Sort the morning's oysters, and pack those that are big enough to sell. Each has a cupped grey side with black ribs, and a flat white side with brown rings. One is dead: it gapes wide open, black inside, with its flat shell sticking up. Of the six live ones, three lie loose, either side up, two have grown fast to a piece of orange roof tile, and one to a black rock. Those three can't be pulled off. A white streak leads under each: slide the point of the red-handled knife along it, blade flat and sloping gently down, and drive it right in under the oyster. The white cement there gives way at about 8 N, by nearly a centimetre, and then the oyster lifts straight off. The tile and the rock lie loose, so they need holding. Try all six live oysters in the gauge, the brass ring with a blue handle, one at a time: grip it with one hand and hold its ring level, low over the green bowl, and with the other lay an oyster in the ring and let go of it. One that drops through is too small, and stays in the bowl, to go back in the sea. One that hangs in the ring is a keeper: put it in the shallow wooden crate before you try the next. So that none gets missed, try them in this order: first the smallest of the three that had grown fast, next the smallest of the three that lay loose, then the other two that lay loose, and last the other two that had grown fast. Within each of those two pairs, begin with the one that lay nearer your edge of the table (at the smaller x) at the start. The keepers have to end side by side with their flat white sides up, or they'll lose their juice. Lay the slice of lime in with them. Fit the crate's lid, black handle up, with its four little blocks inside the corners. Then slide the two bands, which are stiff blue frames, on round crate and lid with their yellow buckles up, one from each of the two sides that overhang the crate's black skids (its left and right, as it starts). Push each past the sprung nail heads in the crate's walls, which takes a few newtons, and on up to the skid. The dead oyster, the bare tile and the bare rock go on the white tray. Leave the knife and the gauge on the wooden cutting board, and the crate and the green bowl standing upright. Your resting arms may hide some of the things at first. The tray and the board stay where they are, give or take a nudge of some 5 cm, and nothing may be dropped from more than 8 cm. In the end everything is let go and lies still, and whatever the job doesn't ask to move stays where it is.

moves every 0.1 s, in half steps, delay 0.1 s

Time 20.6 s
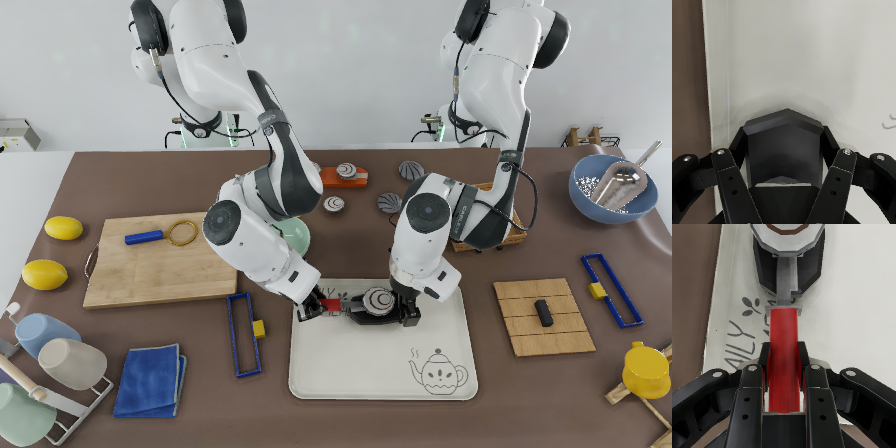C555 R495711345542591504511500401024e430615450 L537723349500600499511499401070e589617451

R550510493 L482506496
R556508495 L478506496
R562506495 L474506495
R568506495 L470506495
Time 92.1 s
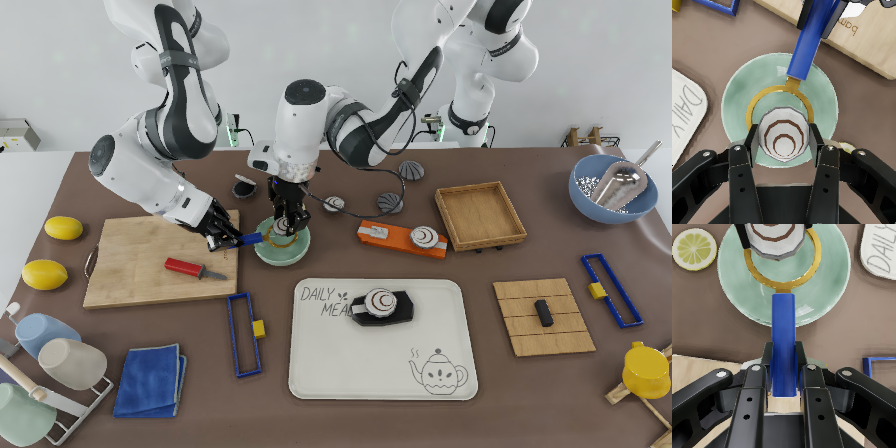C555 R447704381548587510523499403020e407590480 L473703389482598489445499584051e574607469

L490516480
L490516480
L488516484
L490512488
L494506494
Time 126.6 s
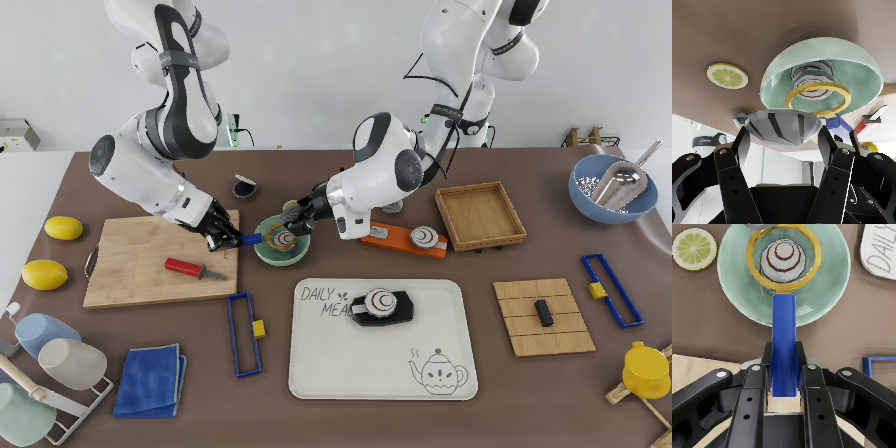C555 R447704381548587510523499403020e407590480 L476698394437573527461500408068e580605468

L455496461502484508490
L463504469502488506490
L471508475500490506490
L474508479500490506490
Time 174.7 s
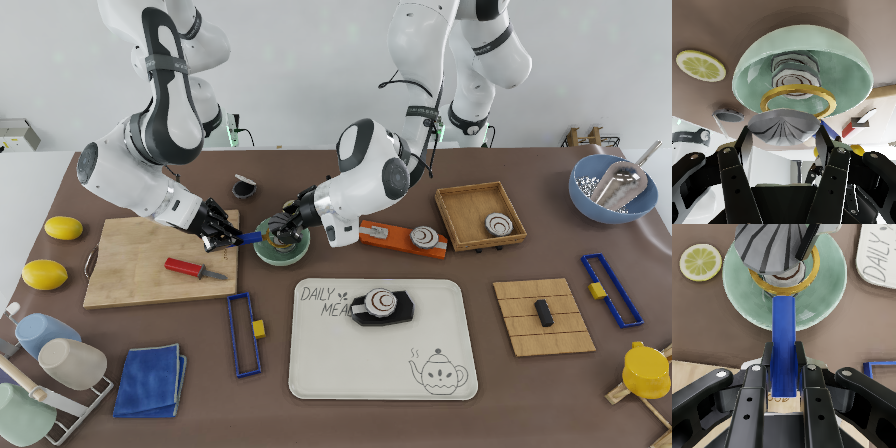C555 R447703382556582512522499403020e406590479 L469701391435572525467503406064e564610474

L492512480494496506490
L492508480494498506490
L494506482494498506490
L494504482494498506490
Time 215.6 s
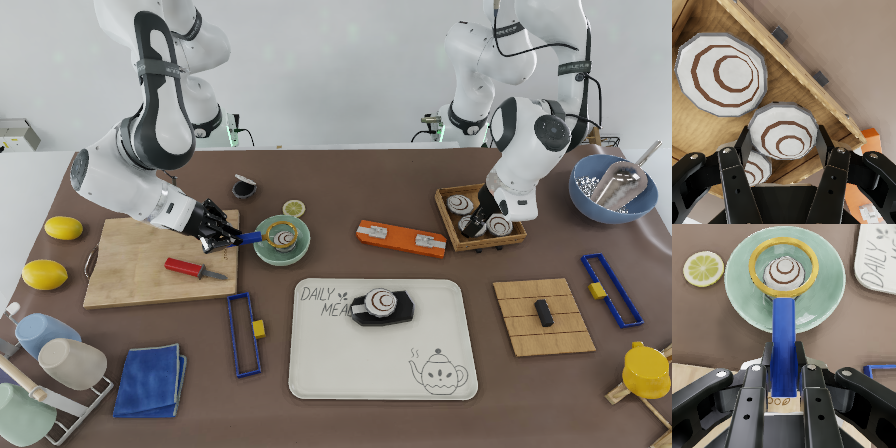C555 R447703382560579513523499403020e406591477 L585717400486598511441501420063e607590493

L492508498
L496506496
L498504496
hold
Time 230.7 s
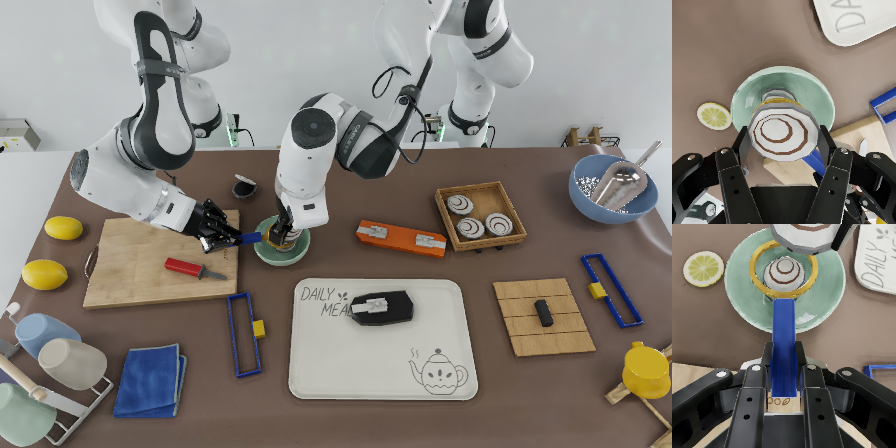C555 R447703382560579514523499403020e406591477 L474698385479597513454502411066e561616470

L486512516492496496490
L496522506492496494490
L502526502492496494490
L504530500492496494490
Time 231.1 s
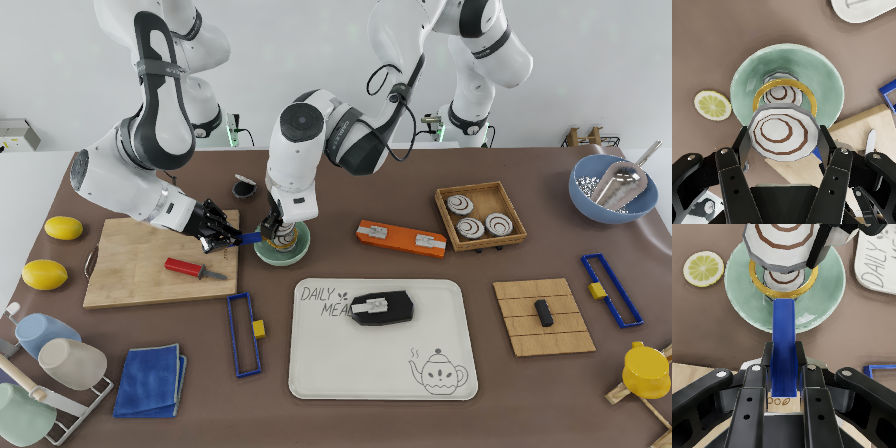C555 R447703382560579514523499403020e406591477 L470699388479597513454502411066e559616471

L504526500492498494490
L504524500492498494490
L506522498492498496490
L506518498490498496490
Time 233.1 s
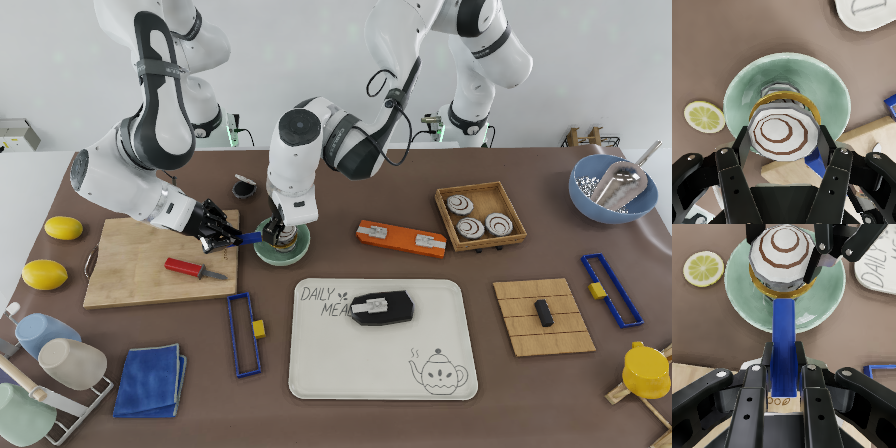C555 R447703382560579514523499403020e406591477 L470705388481598509456500410066e559616472

L498504500
L498504500
hold
hold
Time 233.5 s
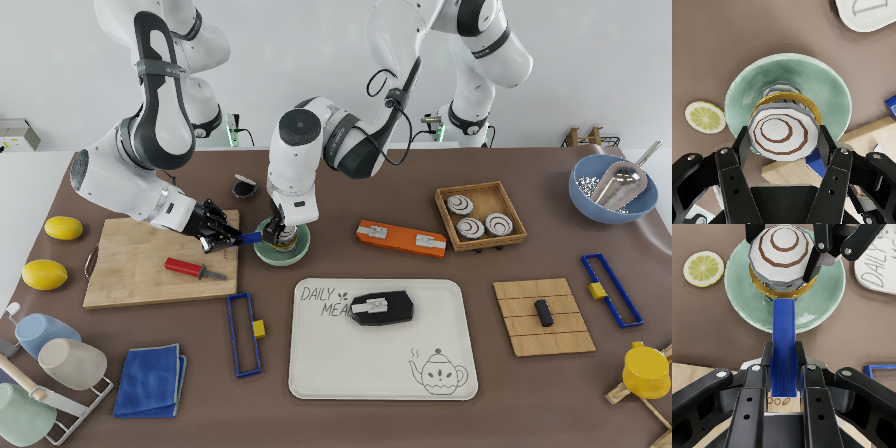C555 R447703382560579514523499403020e406591477 L470705388481598509456500410066e559616472

hold
L498506498500500500520
L498512498500500500520
L498516498500500500520
L498518498500502500513
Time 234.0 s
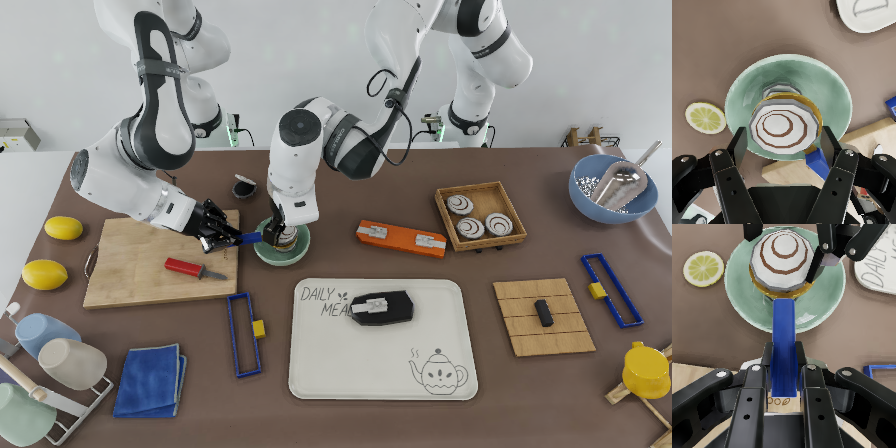C555 R447703382560579514523500403020e407591477 L471705388481598510456500410085e559616472

L496516498
L494514496
L494510496
L494508496
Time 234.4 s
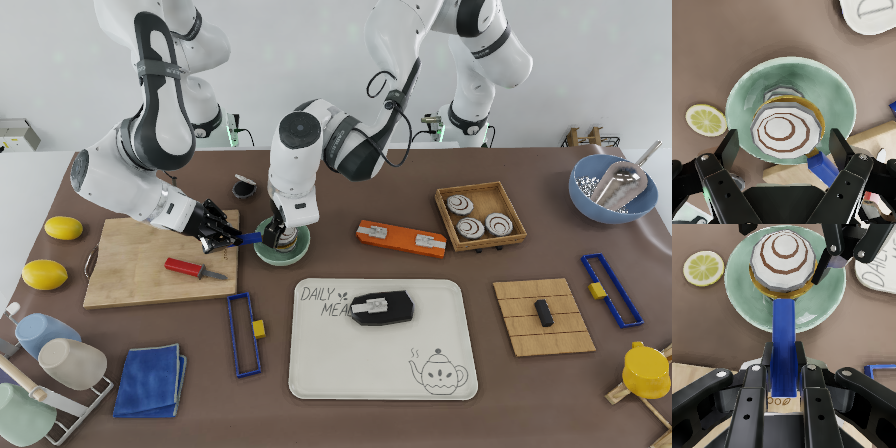C555 R447703382560579514523500403020e407591477 L471706388482598510456501410086e559616472

L494508496
L494508496
L494506496
L496504498
L496502498
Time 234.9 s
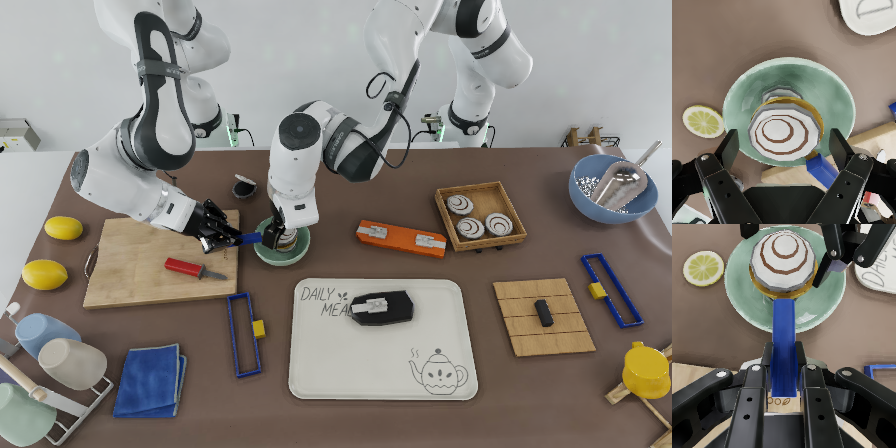C555 R447703382560579514523500403020e407591477 L471707388481598509456500410086e558616472

hold
hold
L496498500
L496498500
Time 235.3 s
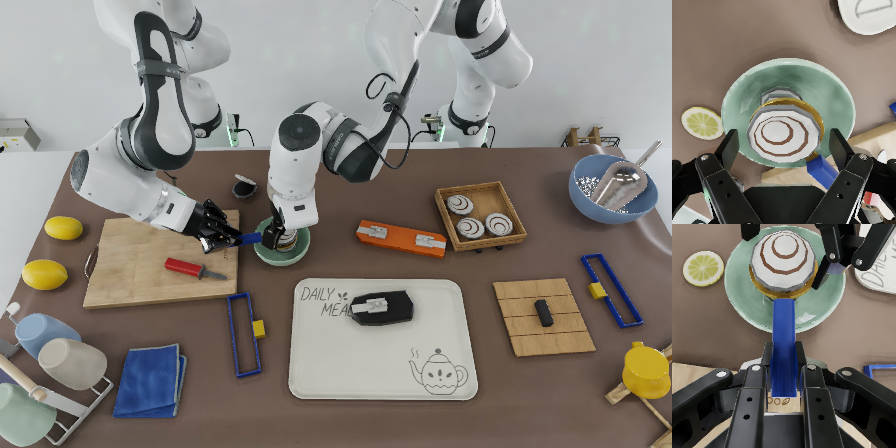C555 R447703382560579514523500403020e407591477 L471708388482598509455500411086e558616472

hold
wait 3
L498498498500498500460
L500500498500498500460
L500500498500498500460
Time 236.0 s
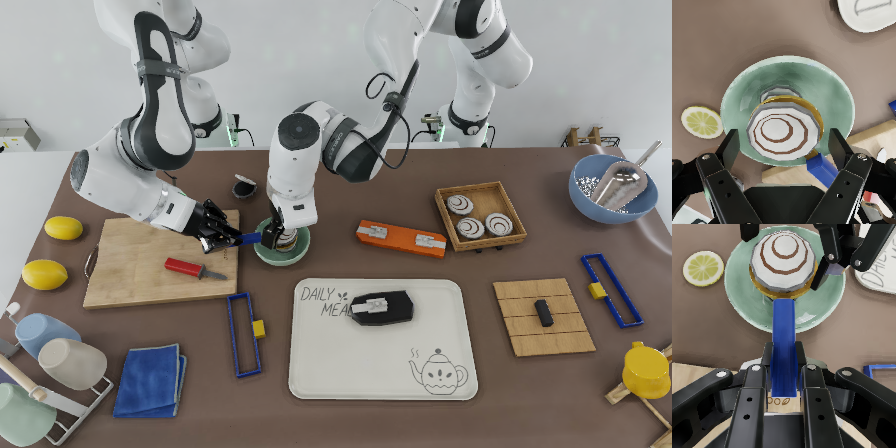C555 R447703382560579514523500403020e407591477 L470707388481598509455500411077e558616472

L500500500500498500460
L500500500500498500460
L500500500500498500460
L500500500500498500460
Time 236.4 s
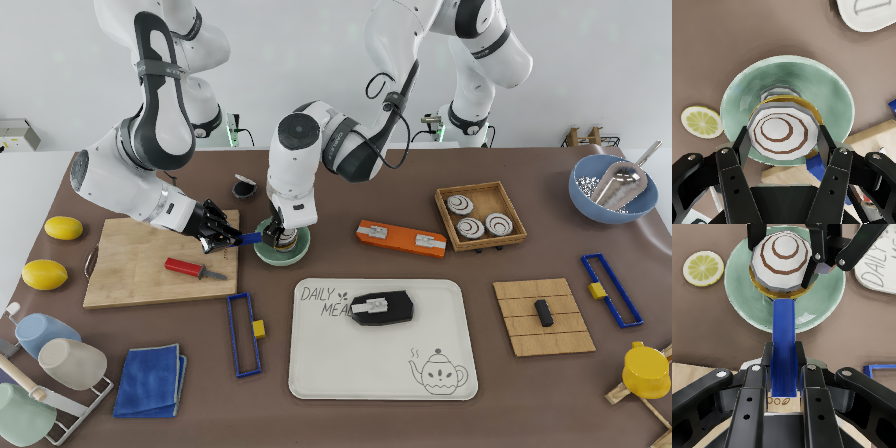C555 R447703382560579514523500403020e407591477 L470707388481598509455500411066e558616472

hold
hold
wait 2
L502484500
L504466500
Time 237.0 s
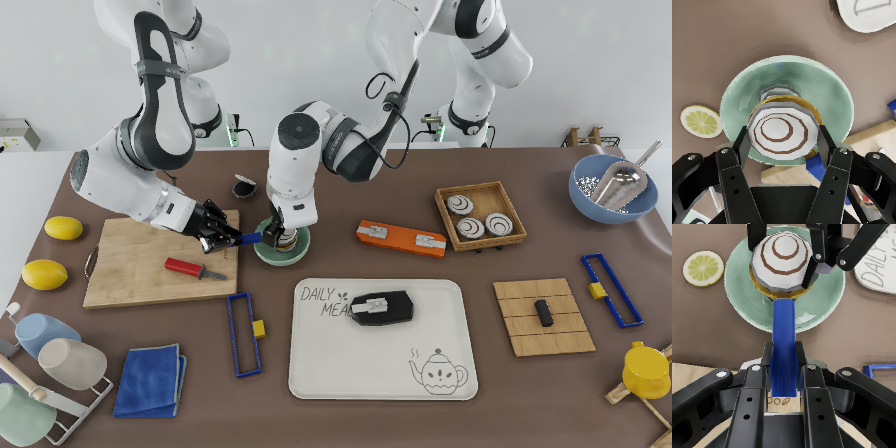C555 R447703381560579514523499403020e407591477 L470707388481598509456500410066e558616472

L528454507
L552446515502502500490
L583454526502504498490
L609466538502508496490
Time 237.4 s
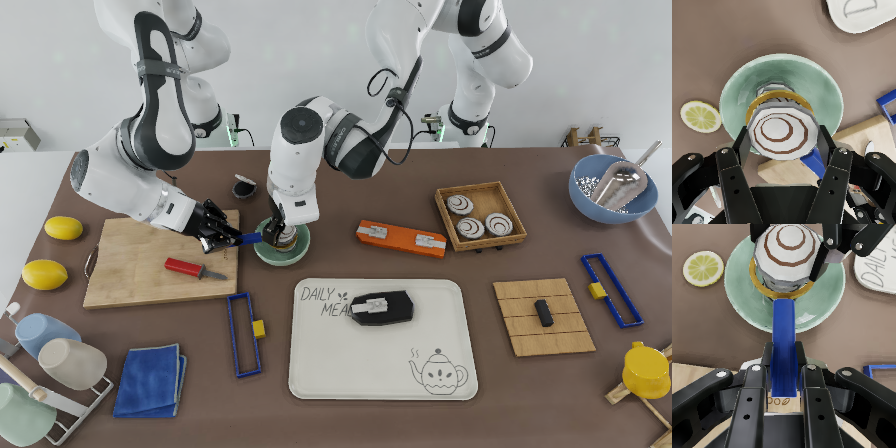C555 R447703381560579514523499403020e407591477 L472702386479597508457498410066e561613473

L625478547502510496490
L601486544502510496490
L599492544500510498490
L601496542498510498490
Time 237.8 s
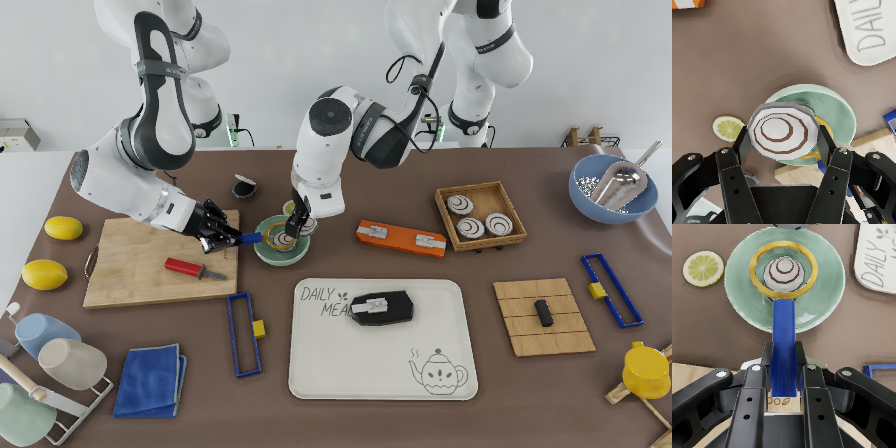C555 R447703381560579514523499403020e407591477 L483700389480598510456500410066e567607476

L611500542498512498490
L593500538498510498490
L597498538498510498490
L601496540498510498490
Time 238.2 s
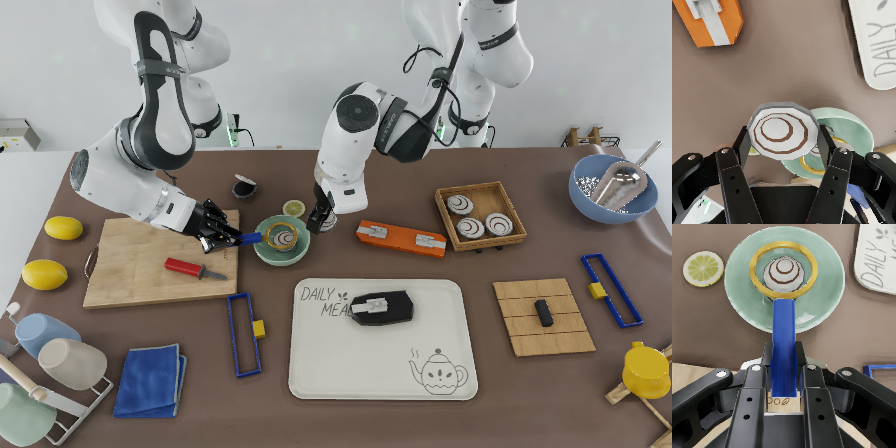C555 R447703381560579514523499403020e407591477 L494700392481598510455500411066e574601480

L611498542498510498490
L593498538498510500490
L595496540498510500490
L599498542498510500490
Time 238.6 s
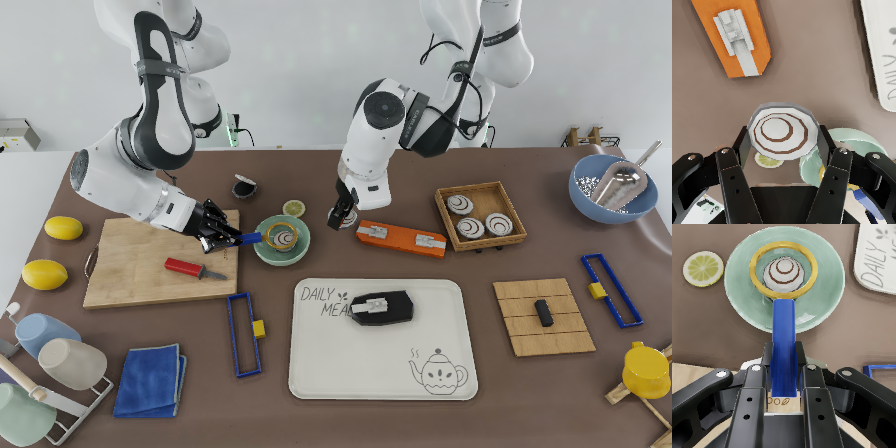C555 R447703381560579514523499403020e407591477 L507701395481598510453500412066e581597484

L609498542498510500490
L591498538498510500490
L593498540498510500490
L597498542498510500490
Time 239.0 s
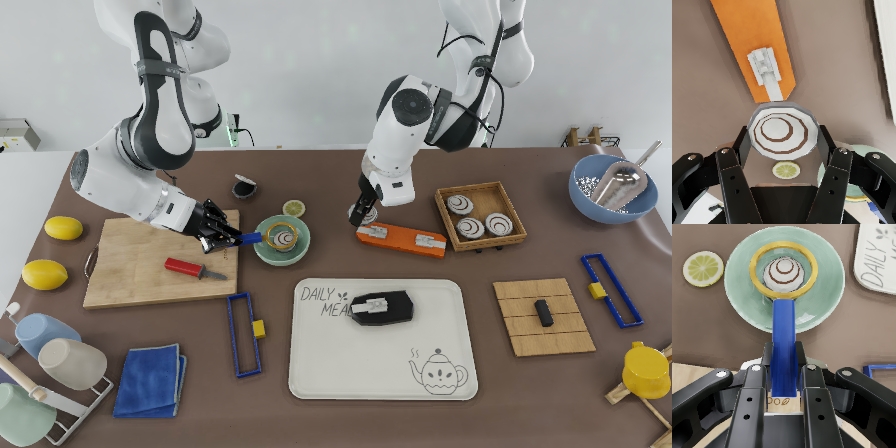C555 R447703381560579514523499403020e407591477 L518701398481598511452500412066e587594487

L605500544498512500490
L587498540498510500490
L589498542498510500490
L593498542498510500490
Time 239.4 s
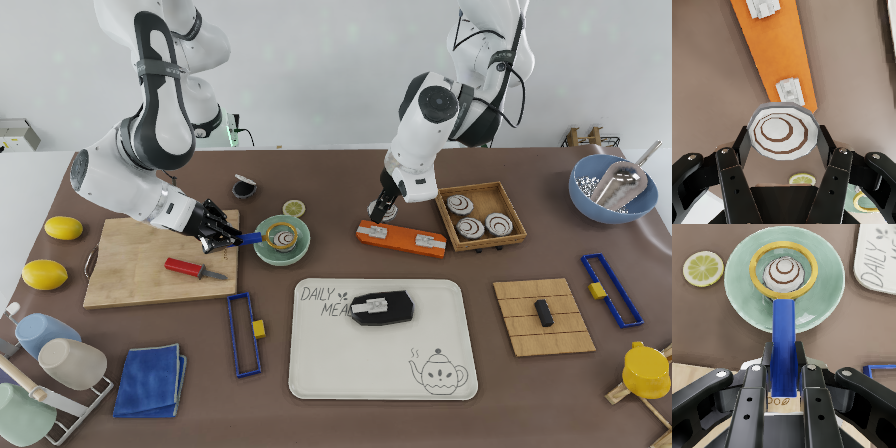C555 R447703381560579514523499403020e407591477 L531702401482598511451501413066e595591491

L603500544498512502490
L585498540498510502490
L587498542498510502490
L591498544498510502490
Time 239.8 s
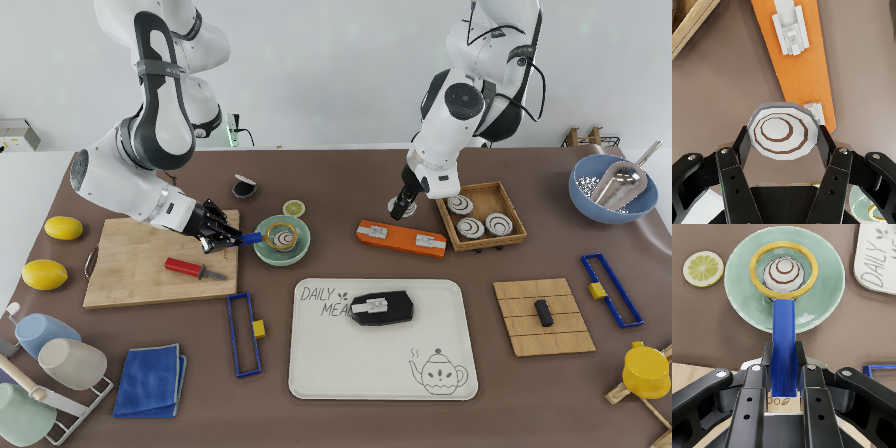C555 R447703381560579514523499403020e407591477 L541702403483598511450501414066e600589495

L599500544498512502490
L581500540498510502490
L583500542498510502490
L587500544498510502490
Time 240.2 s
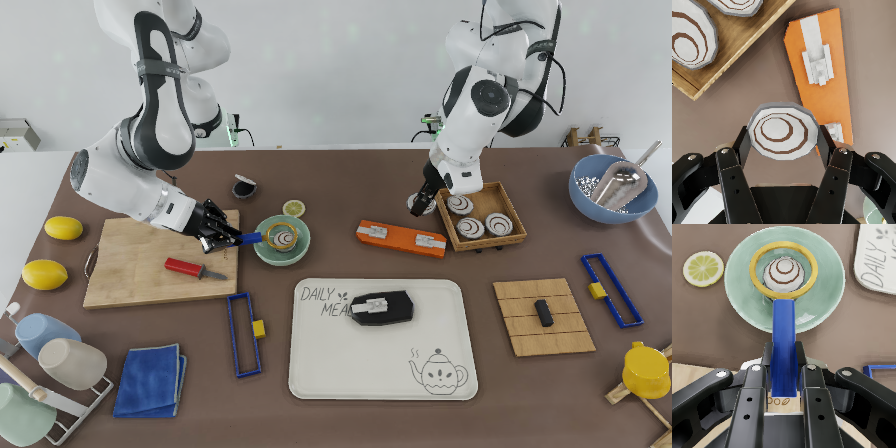C555 R447703381560579514523499403020e407591477 L554703406483598511448501414066e607588500

L597502546498512502490
L579500542498510502490
L581500546498510504490
L583500548498512502490
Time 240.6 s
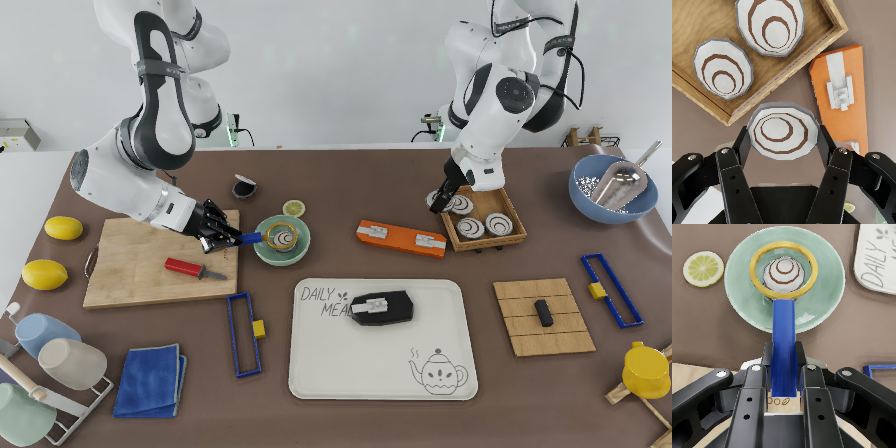C555 R447703381560579514523499403020e407591477 L565703408484598511448501415066e612588504

L593502550500512502490e549504563
L575502546500510504490e539504555
L577502548500512504490
L581504550500512502490
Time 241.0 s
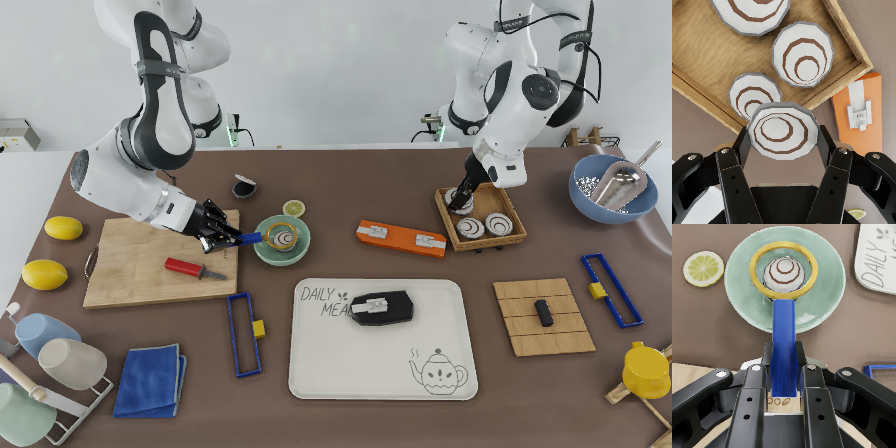C555 R447703382560579514523500403020e407591477 L578704411483598510446500416066e617588509

L589504552500514500490
L567502547502512500490
L565506547502512502490
L559510547502510502490
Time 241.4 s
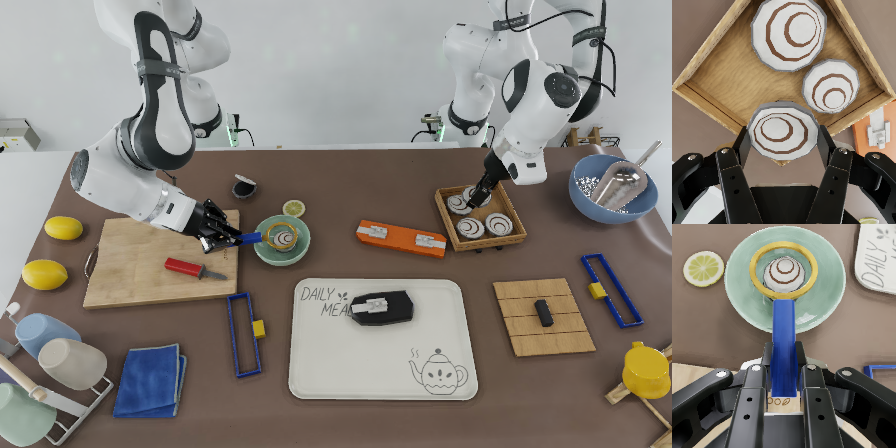C555 R447703382560579514523500403020e407591477 L588705414484598510445500417066e620589513

L557514545502510502490
L549512543502510502490
L537514539502510504490
L527516535500510504490
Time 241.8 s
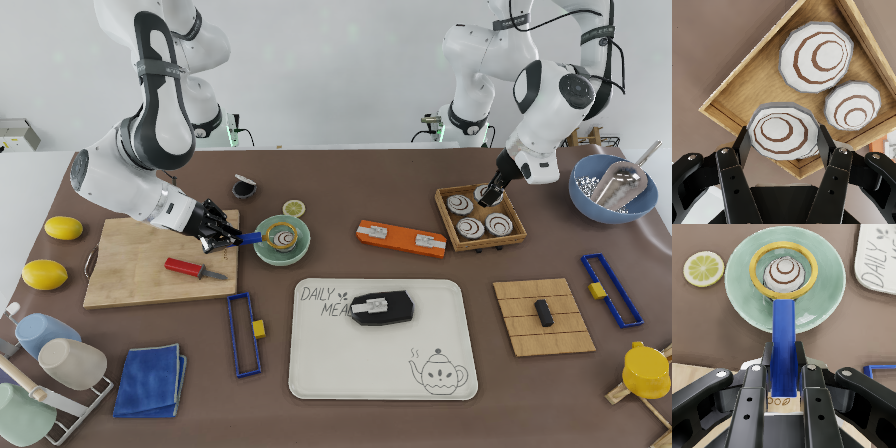C555 R447703382560579514523499403020e407591477 L596707416484598511444501417066e621589515

L521518532500510502490
L517518528500510502490
L515518526498508502490
L514514522498508502490
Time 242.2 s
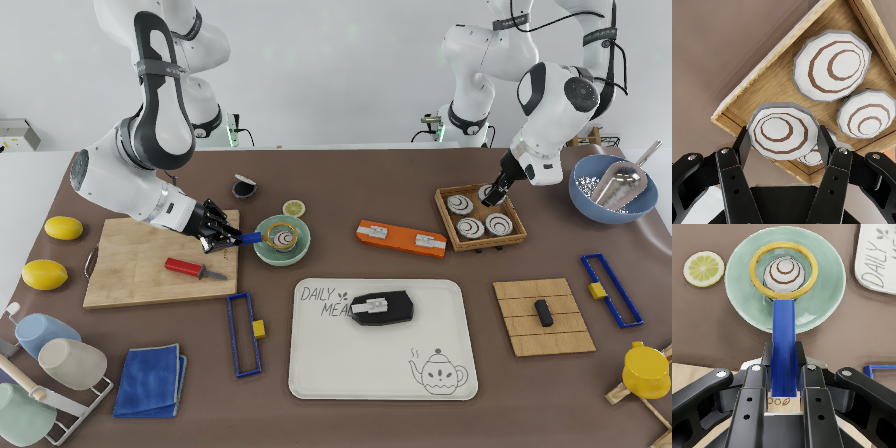C555 R447703382560579514523499403020e406591477 L598709418484598512444501417066e622589515

L512518520498508502490
L508520518498508502490
L506520518498508502490
L506516518498508502490
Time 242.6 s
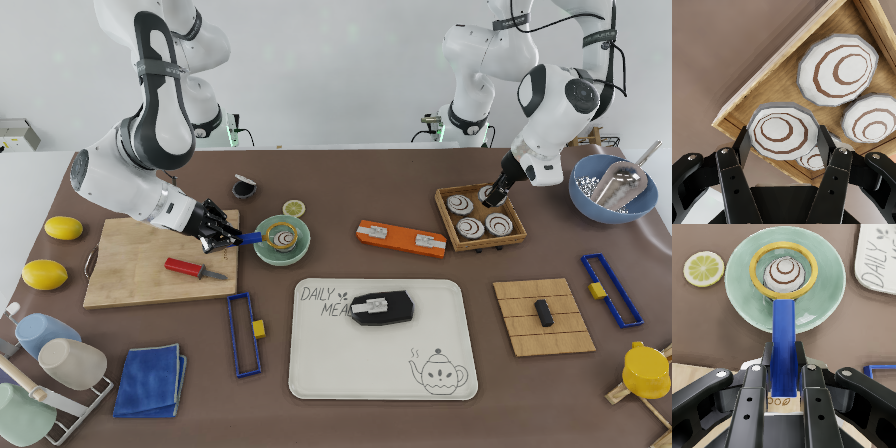C555 R447703382560579514523499403020e406591477 L599711418484598512444500417066e622589515

L506514516500508502490
L506510516500508502490
L504508514500508500490
L504508514500508500490
L504508514500508500490
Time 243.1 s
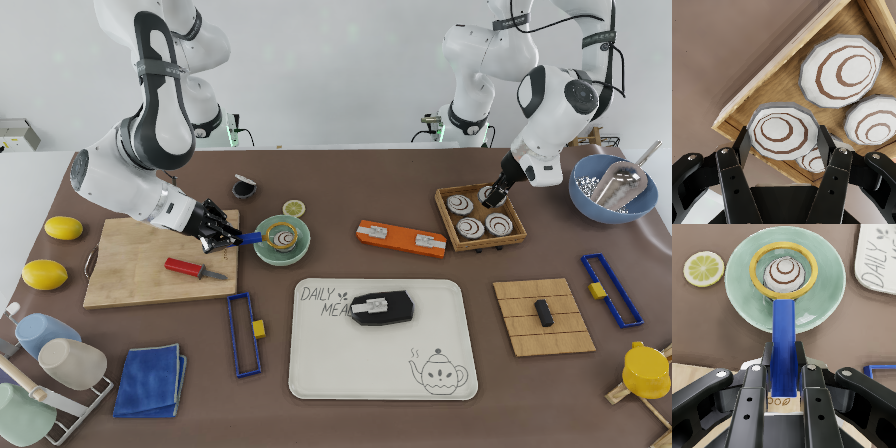C555 R447703382560579514523499403020e406591477 L599712419483598512443500418066e622589515

L504508514500506500490
L502504510
L498500506
L496496502
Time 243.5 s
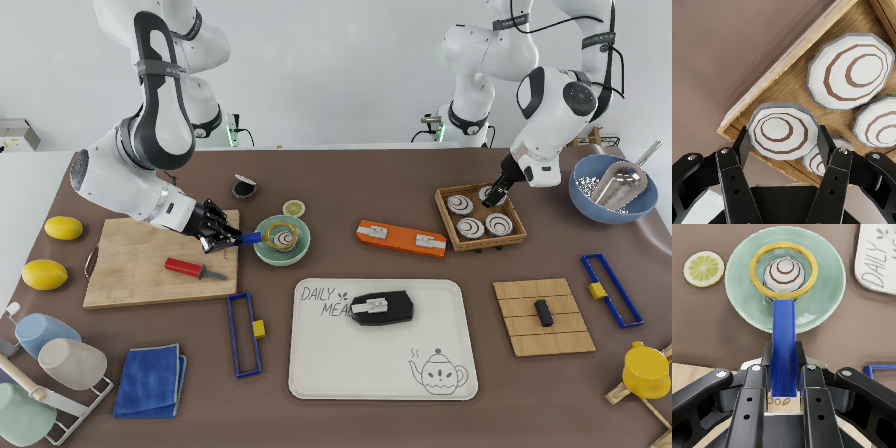C555 R447703382560579514523499403020e406591477 L600713420484598513441501419066e622589515

L496494502
L496494502
L496496502
L496498502
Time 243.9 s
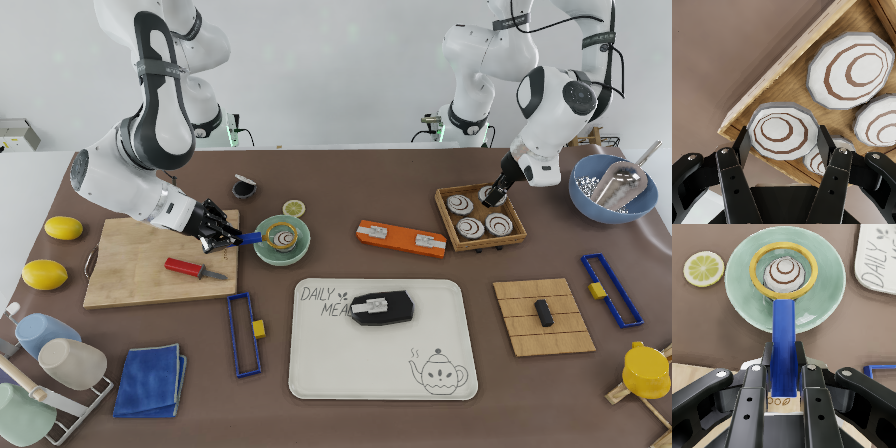C555 R447703382560579514523499403020e406591477 L600713420484598512441501419066e623589516

hold
hold
hold
hold
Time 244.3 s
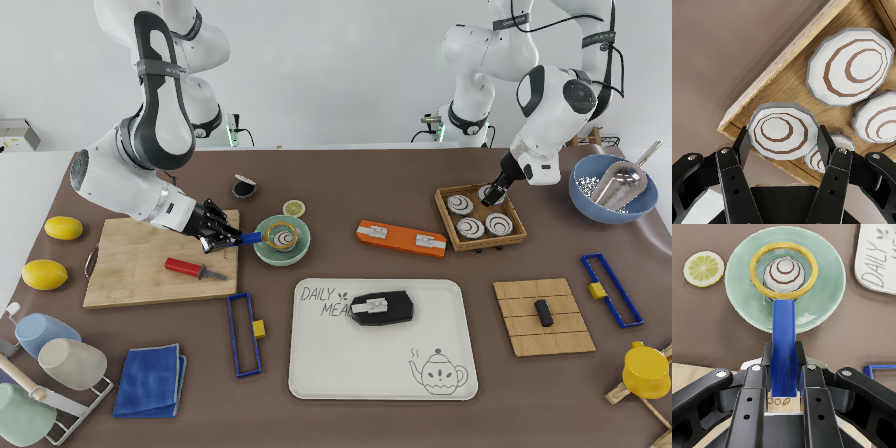C555 R447703382560579514523499403020e406591477 L600713421484598512441500420066e623590517

L498504500
L494508502
L494514502
L496518500
L498518498
L500520498
L500524496
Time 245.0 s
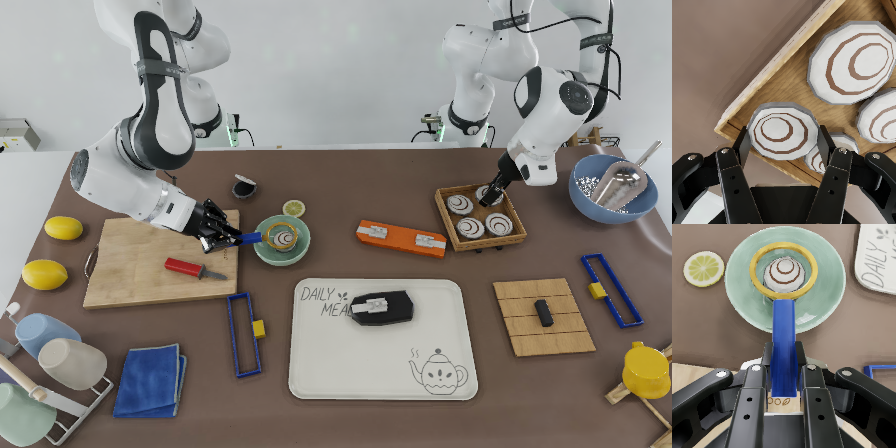C555 R447703382560579514523499403020e406591477 L599714422483598512440499420066e623590516

L500522494
L502522494
L502520492
L502518492
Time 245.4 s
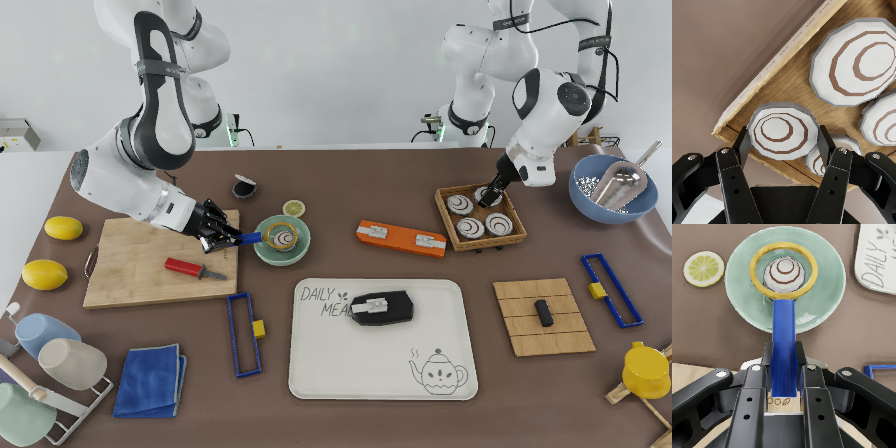C555 R447703382560579514523499403020e406591477 L599716422483598511441499420066e623590516

L502516492
L502514492
L502512492
L502512492
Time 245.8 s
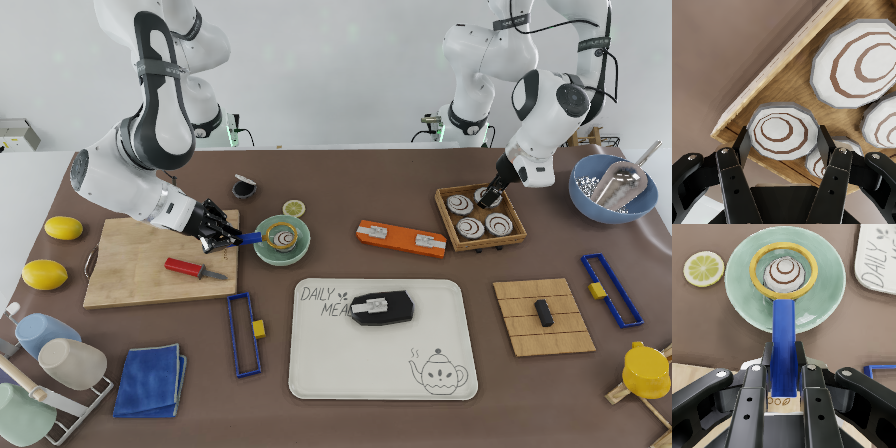C555 R447703382560579514523499403020e406591477 L599717422483598511441499420066e623589515

L502510492
L500508494
L498502494
L498496494
